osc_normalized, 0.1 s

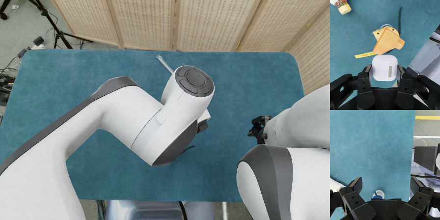R 329 -256 317, 1 -2 -100, -100 -1 -1, 85. L 365 -8 247, -9 17 -98, -89 -46 1, 42. Camera 228 -19 855, 37 1 -93, 3 -100 0

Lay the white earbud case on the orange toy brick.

[0.000, 0.000, 0.000, 0.000, 0.000, 0.000, -1.00, 0.010, -0.048, -0.011, 0.000, 0.000, 0.000, 0.95]
